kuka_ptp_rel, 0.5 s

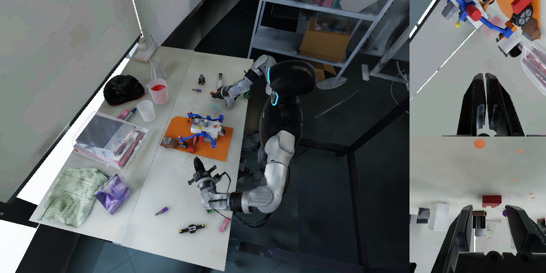R joints -35 -82 68 -21 -70 22 61, 281 -310 18, 57 -44 -69, 60 80 -1, 36. L joints -33 88 -51 8 70 -15 59, 294 175 147, 47 -88 -9, 60 38 -70, 0. Camera 200 532 902, 9 -53 -85, -99 -16 0

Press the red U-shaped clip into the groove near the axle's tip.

R: PTP_REL {A1 -0.30, A2 1.20, A3 0.09, A4 2.11, A5 -0.29, A6 -0.62, A7 -0.38}
R: GRIP(0.0)
